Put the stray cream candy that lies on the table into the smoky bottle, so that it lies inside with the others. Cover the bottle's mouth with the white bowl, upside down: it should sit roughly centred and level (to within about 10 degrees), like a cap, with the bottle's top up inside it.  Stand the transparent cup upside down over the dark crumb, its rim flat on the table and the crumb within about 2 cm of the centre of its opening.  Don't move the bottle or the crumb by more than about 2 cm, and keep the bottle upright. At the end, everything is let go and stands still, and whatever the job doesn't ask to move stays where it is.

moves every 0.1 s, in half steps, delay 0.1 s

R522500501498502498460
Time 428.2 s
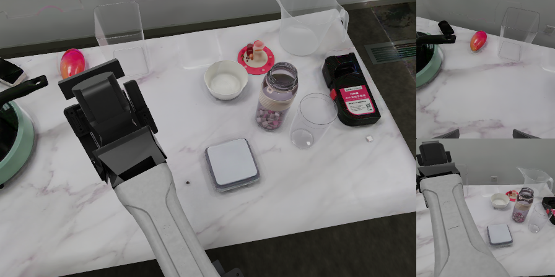C563 R451647327463564567588500548074

R544502502496506498460
R582502503495510495473
R602500503495512495495
R617502501495512493506
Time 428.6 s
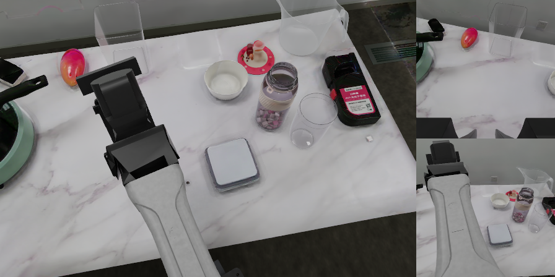C563 R463647328470567568591499540033

R619504501493510493500
R619506499493508491500
R617504501495506491500
R615504501495506491500
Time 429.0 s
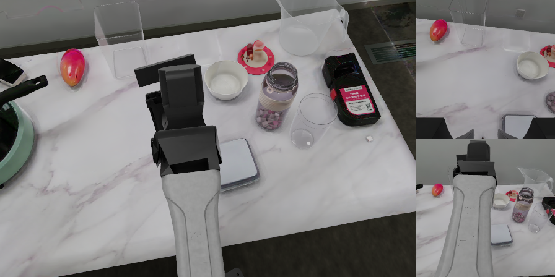C563 R486647329482570569596497529032

R617504501495506493500
R619510503493506493500
R622516508491506493500
R626520506489504494500
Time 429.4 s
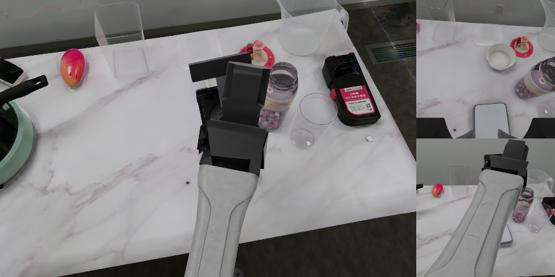C563 R508646329492572569598493518032

R630520507491504495500
R634518507493504495500
R634520507495504495500
R638522508495504495500
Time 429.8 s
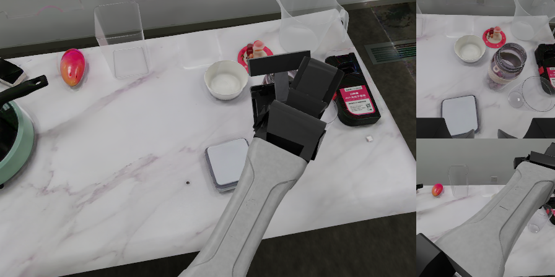C563 R532646329501574567599489509032

R638526508494504497500
R640532508494504497500
R640536510496504499500
R637544514496502499500
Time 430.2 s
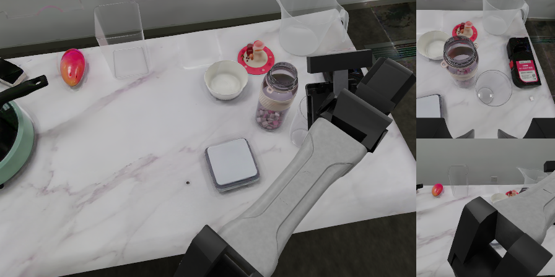C563 R557648330509574566599486503032

R635550517498502502500
R628564525498502504500
R623572528499502506500
R616588535499502506500
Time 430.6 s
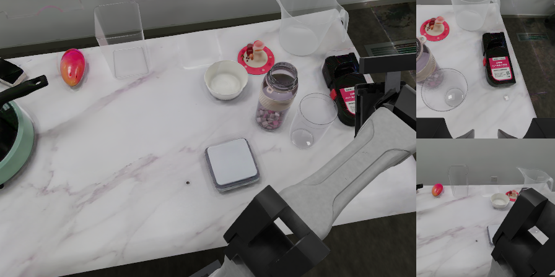C563 R580654334513574566599484498032

R610596538501504508500
R598612537501504510500
R588624536500504514500
R565638527495504520500
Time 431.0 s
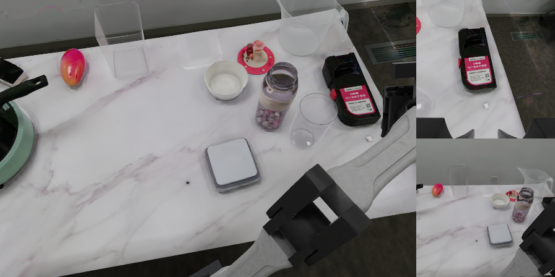C563 R598668340514573567599485496032

R548646520493502521500
R521632509491502521500
R504614501491502521500
R499574496494502515500
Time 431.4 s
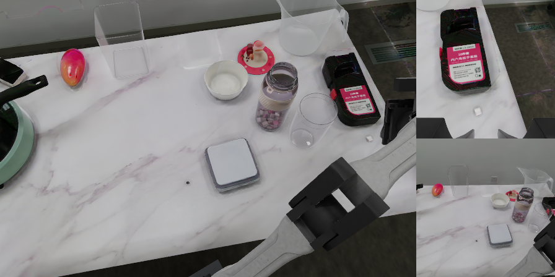C563 R603686343509577564600492496032

R501548496496502512500
R500534498499502510500
R499534496499502510500
R495540493496502512500
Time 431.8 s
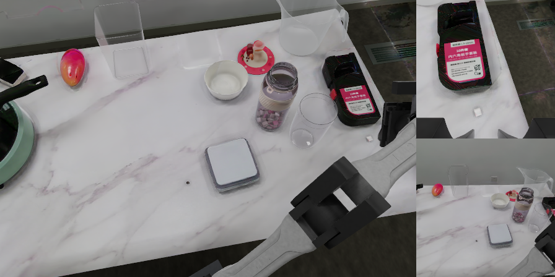C563 R604686343509576564600492496032

R495542493496502512500
R495538493497502510500
R497526494497502508500
R497512496
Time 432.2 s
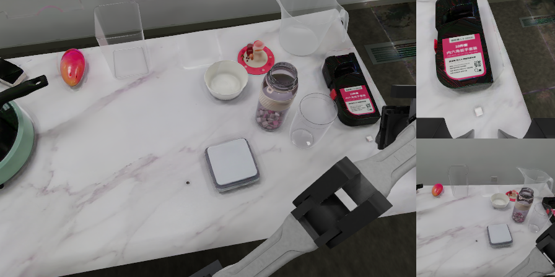C563 R604691343506578563600496495032

R496506498
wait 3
R497504506
R494506511
R494506513
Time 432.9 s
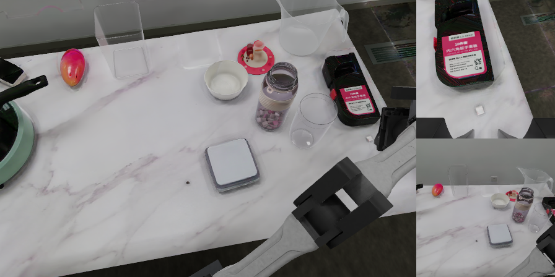C563 R603691342505578563600497495032

R494508517500498500500
R496510518500496500500
R495508520
R495502524500494498500
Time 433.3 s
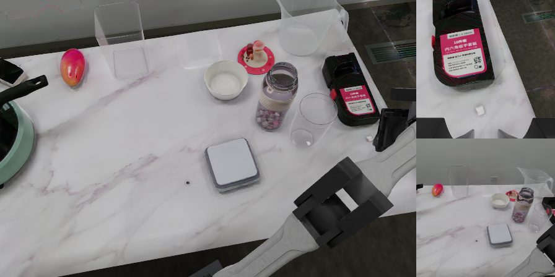C563 R603694342504578562600499494032

R493496525500492498500
R492494529501490496500
R490496531501490496500
R488498531501490496500
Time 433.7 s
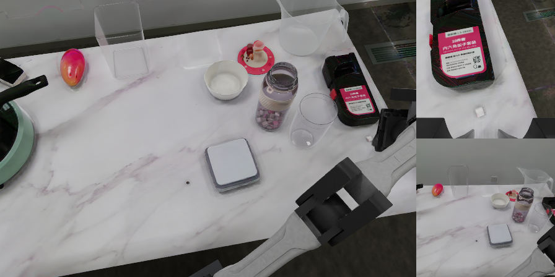C563 R603695343503579561600500495032

R488500529501488496500
R488500527501488496500
R490504527501490496500
R490506527502490496500
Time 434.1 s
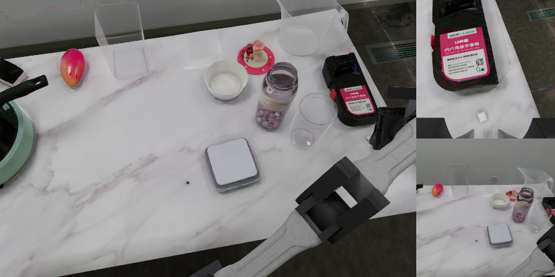C563 R603696345501579561600501496032

R491504525502490496500
R491504525503490494500
R493506525501492494500
R491504523501492494500
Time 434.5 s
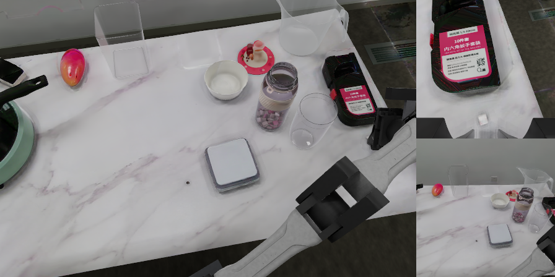C563 R603698346501579561600502497032

R489510519501492496500
R492516517501492496500
R488520515498492498500
R484526512498492498500
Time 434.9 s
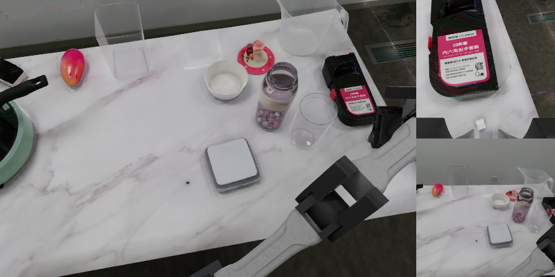C563 R603698347501578562600500498032

R487528510498494498500
R483526510496494499500
R500500500500500500500
hold
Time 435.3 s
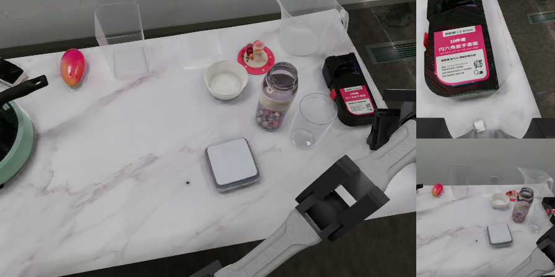C563 R604700347502578562600500498032

hold
R495500505
R495500505
R495498505
R498498504500498500467
R500498502500500500467
R500498502500500500483
hold
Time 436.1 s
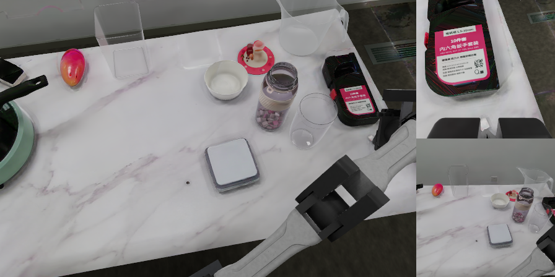C563 R603700347501578562600500498000

hold
hold
hold
hold
hold
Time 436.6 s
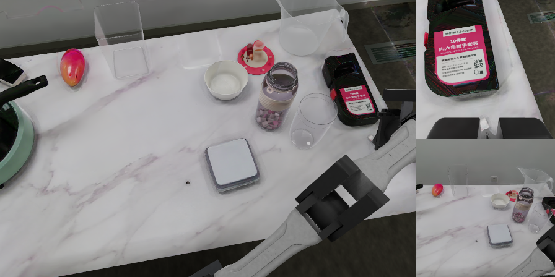C563 R604700347501578562600500498000

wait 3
R500496500500500500530
R500492500500500500530
R499492504502498498522
R499494506504494499500
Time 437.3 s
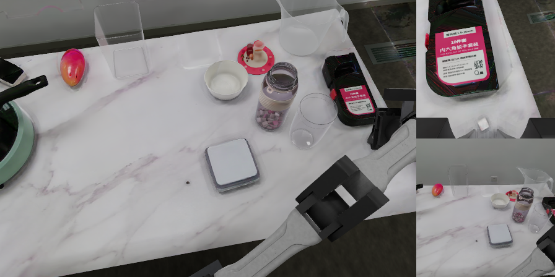C563 R604700347501578562600500498030

R495496509508490499500
R494496515512486498500
R494500515512486498500
R491506511510486497500
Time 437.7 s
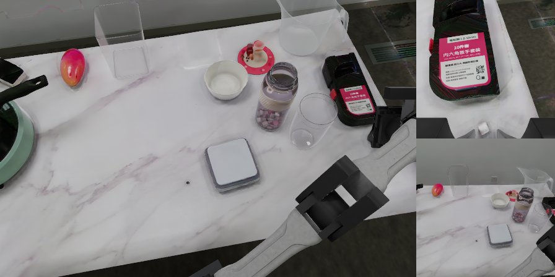C563 R604698350500575566600499501030

R490512503506488501500
R488512496502492500500
R492508497502494500500
R495510493
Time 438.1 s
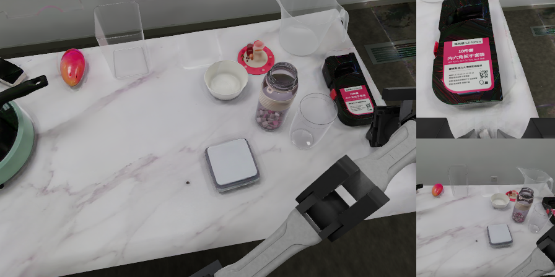C563 R603700351497573568600500504030

R497504496
R497504494
R497504494
R497504494
R497504494
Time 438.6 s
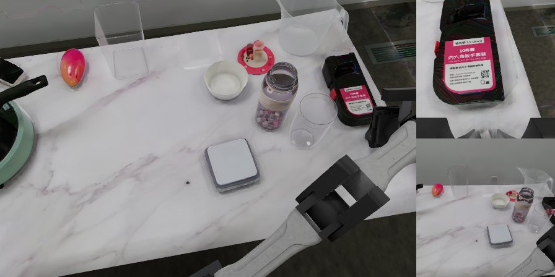C563 R602700351497573568600500505030

R499500494
R499500494
R499500494
R497500496
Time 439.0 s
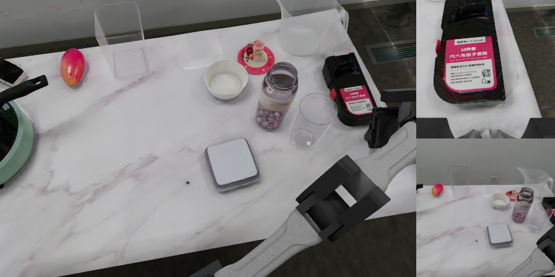C563 R602700351496572569600499506030

R499500496498500500470
R499500494498500500470
R499500494498500500485
R499500496496500499491
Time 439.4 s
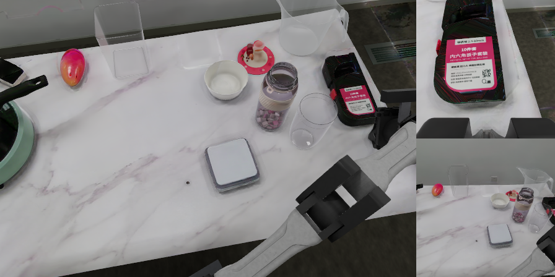C563 R603700351496572569600499507009

R497500496498502500491
R499498496498502500491
R499500496
R501498496
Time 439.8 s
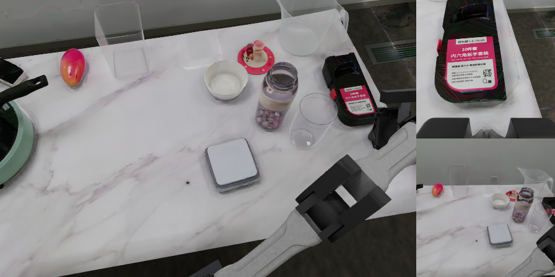C563 R602700351496572569600499507009

R501498496
hold
R502498498
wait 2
R500478498
R500456498
R493414495499502496491
R494374499502504488491
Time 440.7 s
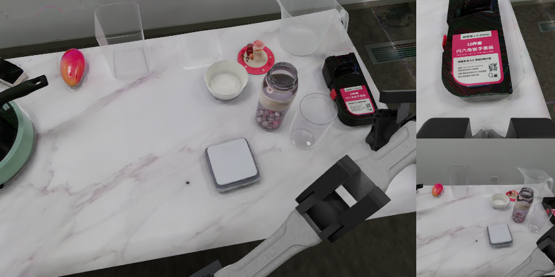C563 R599699347492577564600505506009

R483332510507506479491
R473294523510508471491
R448282530512510471491
R431298531511510475491
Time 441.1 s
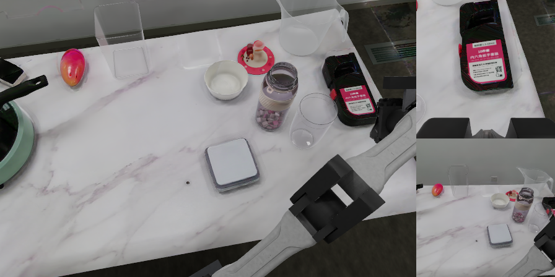C563 R593677345500579561600498502009

R418328530509512481491
R406352524506514487491
R392376524505514493491
R378386525506512497491
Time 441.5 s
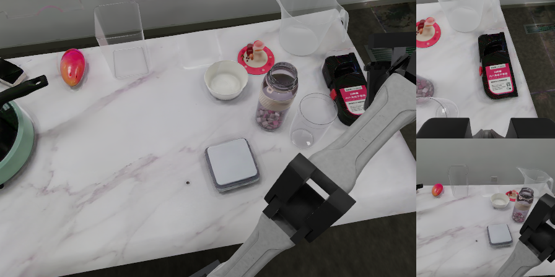C563 R578655348508580560600491498009

R364406523506510503491
R354426523503508506491
R357454526501508510491
R365470529500506514491
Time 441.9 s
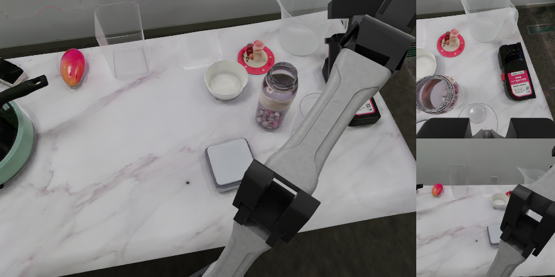C563 R553643352508581558600493497009

R394482525500506514491
R419486522503506510491
R454484514505506507491
R476478511508506503491
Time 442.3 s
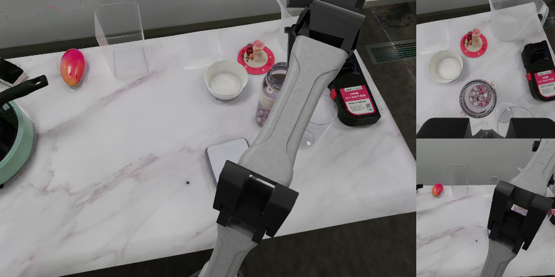C563 R538644354503584554600499496009

R489474509510504501491
R493474509512502502491
R491474509512500500491
R491474509512498500491
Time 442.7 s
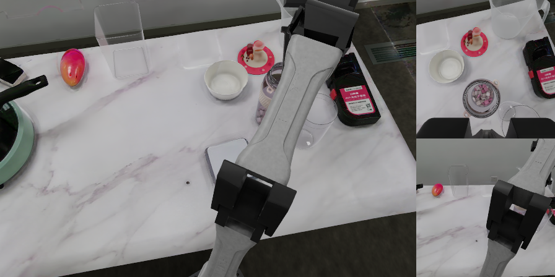C563 R538644354504584553600499493009

R491476509510498499491
R493486507506498501491
R495494509
R497496508
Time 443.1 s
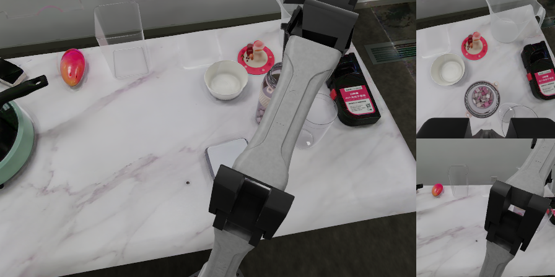C563 R538642354505583556600498493009

R497496508
R499496506
R499496506
R499498504
hold
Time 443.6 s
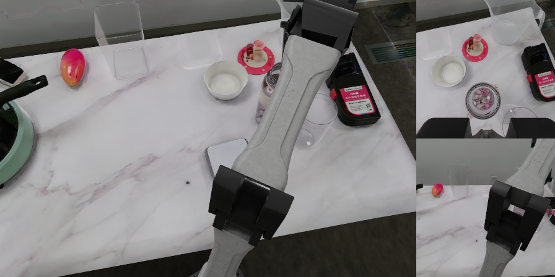C563 R537640355505582557600498493009

R500506502
R502506502
R502506502
R502508500
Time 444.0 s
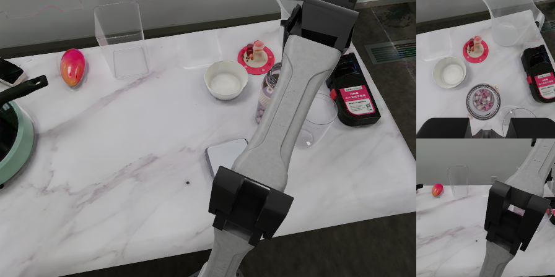C563 R537640355505581558600498494009

R500510500
R500512500
R502512500
R500510500
R500510500
R500508500
R500506498
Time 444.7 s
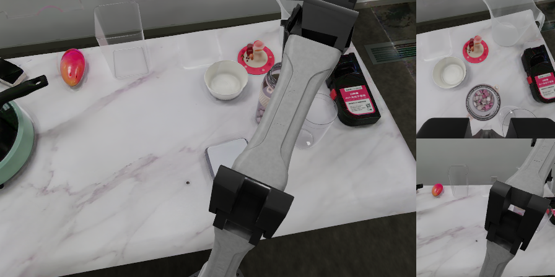C563 R538640356505582558600499494009

R500504498
R500504498
R498508512
R499514524
R496526544
R497526552
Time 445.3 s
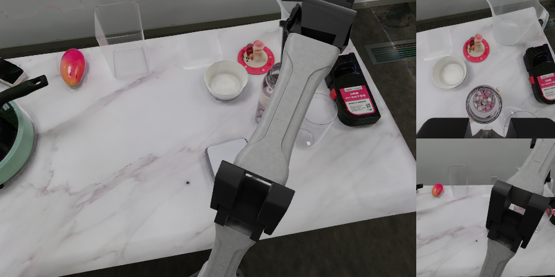C563 R537644358503583555600500495009

R501512542
R506510531504504497491
R509508525507504495491
R509512523506504497491
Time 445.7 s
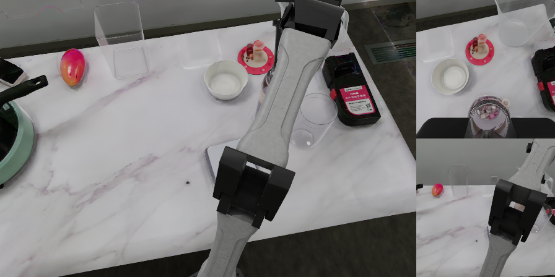C563 R536648365502582557600500496009

R503522510
R503522504
R504518502
R502512500
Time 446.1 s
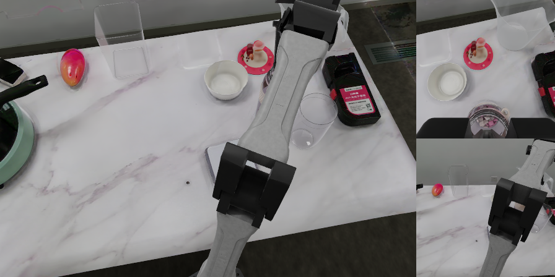C563 R537653367502582557600501495009

R502508500
R500502498
R502500498503504494491
R501492494503504494491
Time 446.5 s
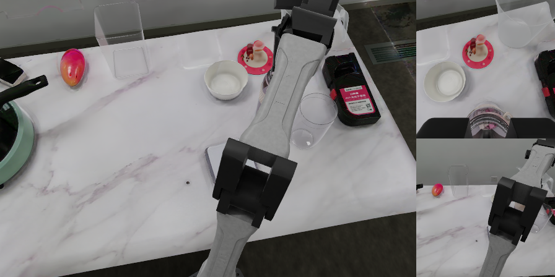C563 R536658368501583555600502496009

R503480494505504495491
R503472494507504495491
R503472494507504495491
R503472492505504495491
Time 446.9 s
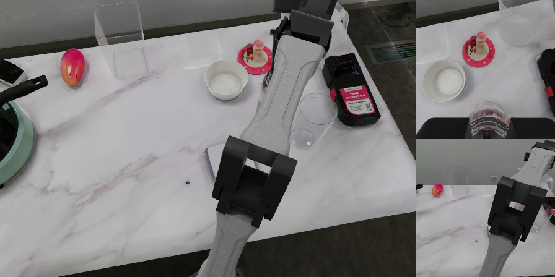C563 R536660368501583555600502496009

R501472490505504495491
R501472492505502495491
R501474494504502497491
R502482498
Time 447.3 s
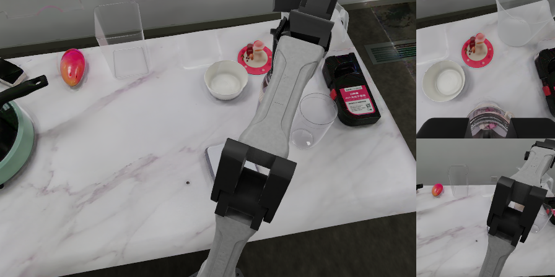C563 R536657367503583556600500495009

R502494500
hold
hold
R502498502500500500514
R502498502500500500510
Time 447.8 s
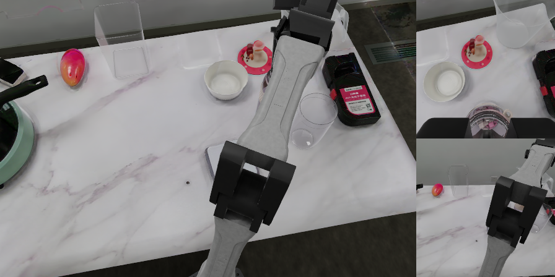C563 R536656367503583556600500494009

R501498504502500498509
R501498504
hold
hold
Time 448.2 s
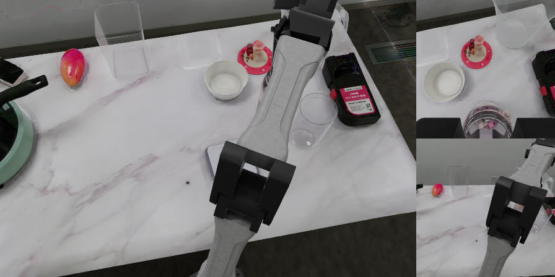C563 R536656367503582557600500494017

hold
hold
R498490498
R499480496
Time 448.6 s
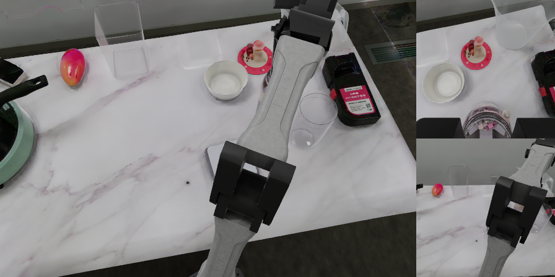C563 R537656367504582557600500494017

R499468496
R502462502
R503472504
R503486506
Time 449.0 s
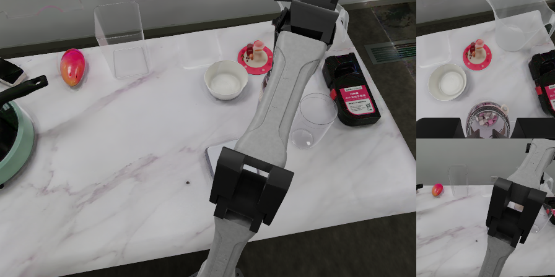C563 R536647365505581559600499494017

R508492497497496506500
R510494483497494508500
R519492466503486510522
R527488451508480513522
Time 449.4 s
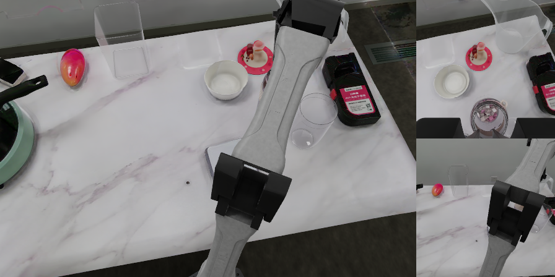C563 R535643363502581559600500496030

R533492432512474514509
R530490427521470511500
R525504433525466507500
R520520436525464507500
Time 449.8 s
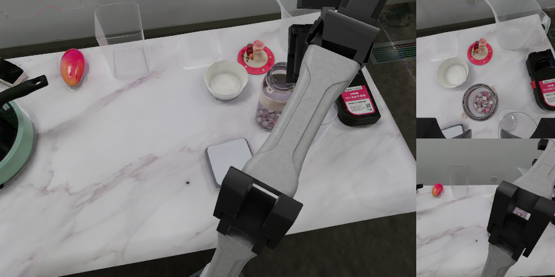C563 R542642352494576565600505504040

R522538440526464505500
R523544447526466503500
R515534460524472501500
R510524469522476499500
